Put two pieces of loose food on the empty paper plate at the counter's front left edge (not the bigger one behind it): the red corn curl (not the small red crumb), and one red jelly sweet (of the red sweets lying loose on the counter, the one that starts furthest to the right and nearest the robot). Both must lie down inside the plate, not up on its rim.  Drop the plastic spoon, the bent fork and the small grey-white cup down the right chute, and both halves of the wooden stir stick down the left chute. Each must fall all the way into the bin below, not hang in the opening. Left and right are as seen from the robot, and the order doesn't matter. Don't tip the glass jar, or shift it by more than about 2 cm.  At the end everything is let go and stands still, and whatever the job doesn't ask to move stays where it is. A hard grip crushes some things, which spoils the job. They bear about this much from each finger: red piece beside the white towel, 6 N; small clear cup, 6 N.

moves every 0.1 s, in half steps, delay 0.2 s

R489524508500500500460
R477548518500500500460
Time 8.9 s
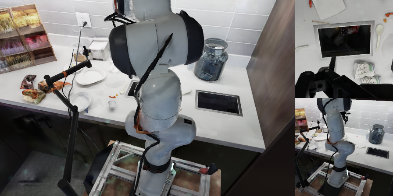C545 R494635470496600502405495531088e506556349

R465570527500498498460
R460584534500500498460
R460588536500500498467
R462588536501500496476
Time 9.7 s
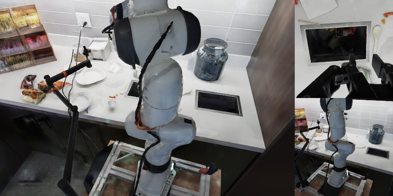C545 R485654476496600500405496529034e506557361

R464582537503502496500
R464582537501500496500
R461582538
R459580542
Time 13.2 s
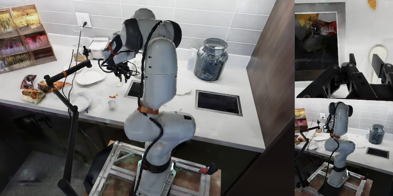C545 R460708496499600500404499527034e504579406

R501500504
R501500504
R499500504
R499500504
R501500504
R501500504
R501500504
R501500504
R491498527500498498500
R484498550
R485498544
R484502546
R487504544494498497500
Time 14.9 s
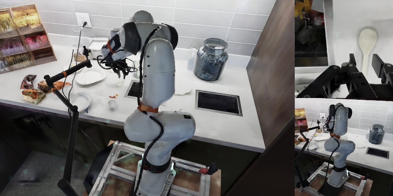C545 R456708507499600502404499527034e502585411

R497500520494496497500
R497498518494496497500
R497498516494496499500
R497498516496496499500
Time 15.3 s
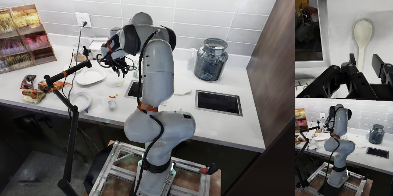C545 R455708511499600502404499527034e501588414

R497500516496496499500
R500500510494494497500
R501498504494494497500
R502498498494494497500
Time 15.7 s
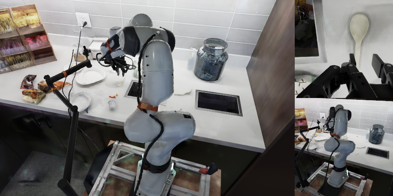C545 R453708514499600502404498527034e501590416

R505496497494494497500
R507496495494494497500
R507496495494494497500
R507496493494494499500
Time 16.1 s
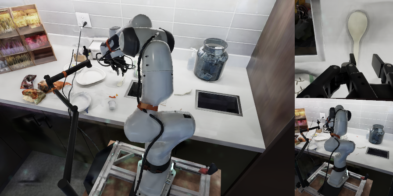C545 R453708515499600502404499527034e500591416

R507496493494494499500
R507496493494496499500
R505496493494496499500
R505496493494496499500
R506496491494496499500
R506496491494496499500
R506496491494496499500
R506516491494496499500
R505536493494496499500
R505534495496496499500
R502540498
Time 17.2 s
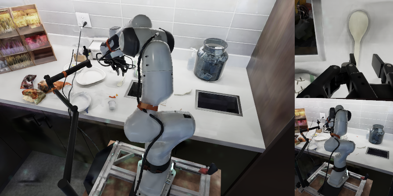C545 R453709515500600501404499527034e500592417

R502538502
R499534506
R499526508
R499522508
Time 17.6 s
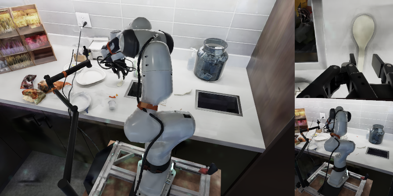C545 R454714513500600499404501527034e500594418

R499518508
R499512508
R499510508
R499508508
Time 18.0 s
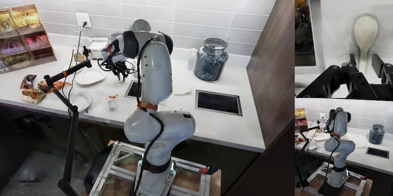C545 R454719513500600499404501527034e500596419

R499508508
R497508508
R497508508
R497508508
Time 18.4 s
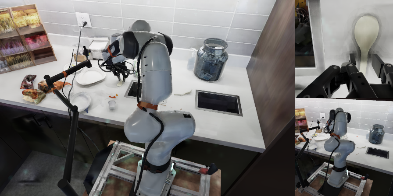C545 R454720513500600499404501527034e500597420

R499508508
R499508506
R499508506
R499510506
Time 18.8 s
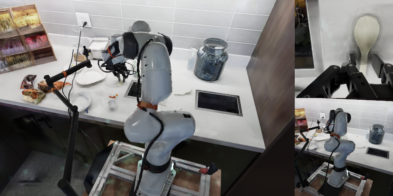C545 R454721514500600499404501527034e499598420

R499510506
R499510506
R499510506
R499510504
R499510504
R500510502
R500510500
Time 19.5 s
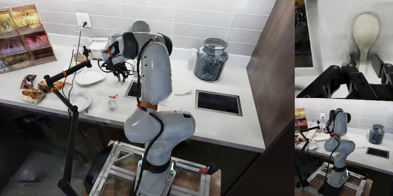C545 R454721514500600500404500526034e499598420

R500510500
R500510500
R500510500
R500510500
R500510500
R500510500
R502510500500500500466
R502510500500500500466
R500506498500500500469
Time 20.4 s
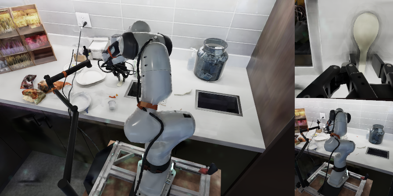C545 R454721514500600500403500525034e499598420

R501502494498500500479
R499502492498500500488
R497502491498500500490
R497502491498500500490
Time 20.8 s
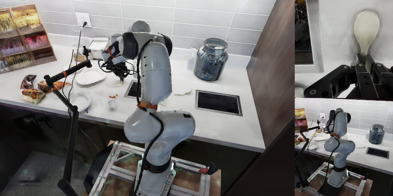C545 R454721515500600501403500525010e499598420

R497502491498500500490
R497502491
R497502491
R497502491
R497502491
R497502491
R497502491
R497502491
R497476491
R497450491
R510428487498502502490
R523406484498504502490
R549400472496508501490
R573404453494512501490
R591420438492514501490
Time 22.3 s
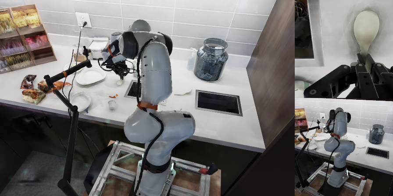C545 R454718517500600502403500525010e499597420

R599434429492514501490
R600446425494514501490
R598452425493516503490
R595454429495516503490
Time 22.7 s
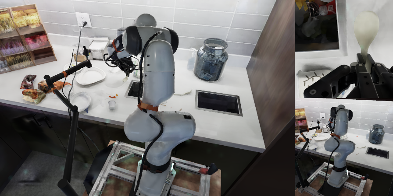C545 R467710515501600502405501531010e505589415

R593454430497516504490
R592454432499516504490
R590454432499516504490
R590454432499516504490
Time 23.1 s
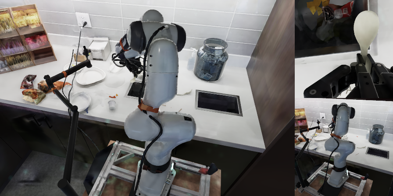C545 R480708510502600500407501537010e509583411

R588454433499516504490
R588454433499516504490
R586456435499516504490
R586456435499516504490
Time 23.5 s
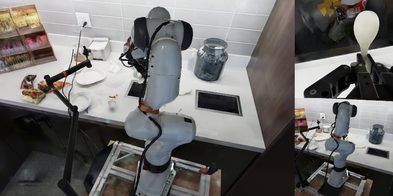C545 R496706505502600500410501544010e514578405

R585458437499516504490
R583458437499514504490
R583460437501514504490
R581462438501516504491
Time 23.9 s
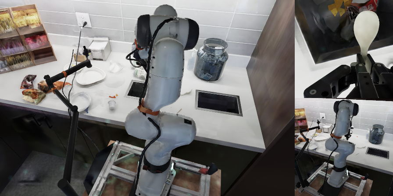C545 R511704500502600499414502551010e517574401

R581462438501516504490
R581466438501516504490
R579468440501516504490
R579470440501516504490
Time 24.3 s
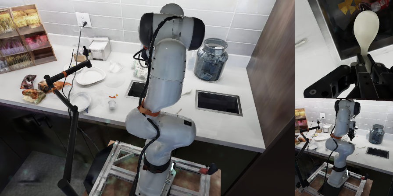C545 R525703495502600499417502556010e520571397

R579472442501516504490
R576474444501516504490
R576478446501516504490
R576480446501516504490
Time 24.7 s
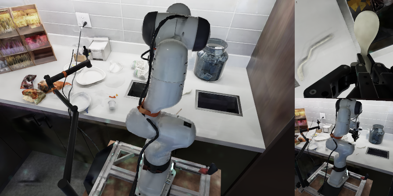C545 R539703489502600499422502562010e523570394

R574482447501516504491
R574482447501516504490
R573484449501516504490
R573484449503516505490
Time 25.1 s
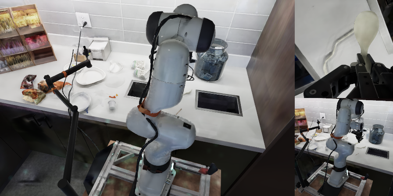C545 R552703485502600499426502567010e526569392

R573486451503516505490
R573488453503514507490
R572490455503514507490
R572492459503516507490
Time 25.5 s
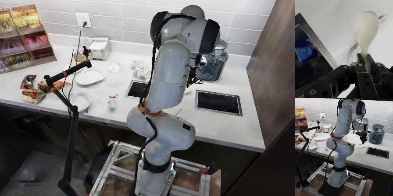C545 R566704479502600499431503572010e529569391

R573494461503516505490
R573496465503516505490
R576498470503516507490
R577498474503516507490
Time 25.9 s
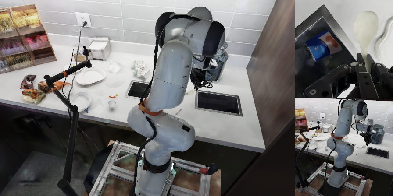C545 R581705472502600499436503577010e533570390

R579498477503516507490
R575496478503514507490
R562496482503514507491
R549494486503512507490
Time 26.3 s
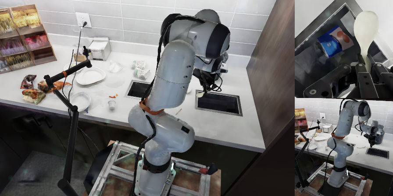C545 R595706467503600499442502581010e538571390

R525490494503508507491
R519488497503508507490
R513488496503508507490
R513488496503508507490
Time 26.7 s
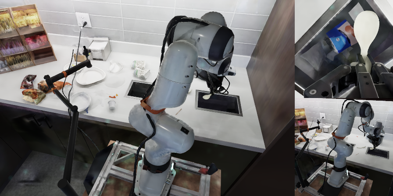C545 R604708464503600499445502584010e541573390

R513488494501506508490
R511486496501506508491
R509486495503506509491
R505486495503506509491
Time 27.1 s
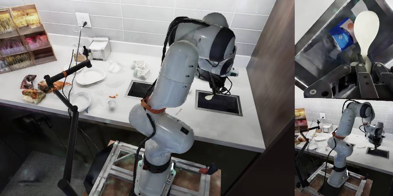C545 R608708463503600499447503585010e543574391

R505486493501506508491
R499484496501504508490
R494484497501504508491
R488484498501504508490
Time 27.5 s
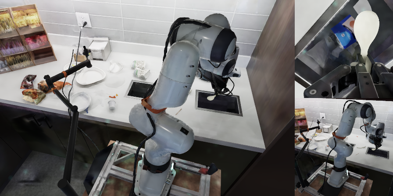C545 R611709462504600499448502586010e544575391

R486482500501504508491
R486482500501504508491
R486482500501504508490
R486482498501504508491
R486482498501504508490
R486484498501502508490
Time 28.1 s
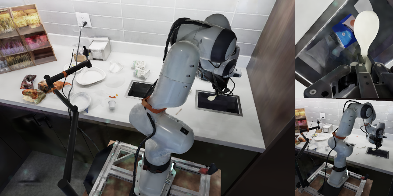C545 R612709462504600499449502586010e544575391

R486484498501502508490
R487484496501502508491
R486484498501502508490
R486484498501502506491
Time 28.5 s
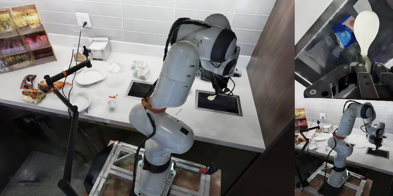C545 R612709462503600499449502586010e544575391

R486486498501502506490
R486486498501502506490
R486486498501502506491
R486486498501502506490
R486486498501502506490
R488486498501500506491
R490486498
